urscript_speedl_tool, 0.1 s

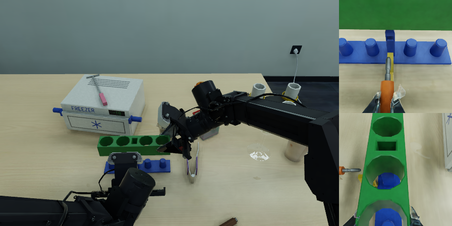R -22 500 453, -82 57 -2, -2 0 100, 42. L -97 544 357, -2 57 82, 100 0 3, 13. Camera 605, 0 65 76, 100 0 0

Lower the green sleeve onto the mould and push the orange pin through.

speedl(in_tool([-0.021, 0.005, 0.019, 0.00, 0.00, 0.00]), a=5) # right
rq_move(255) # right
speedl(in_tool([0.000, 0.000, 0.000, 0.00, 0.00, 0.00]), a=5) # left
rq_move(255) # left
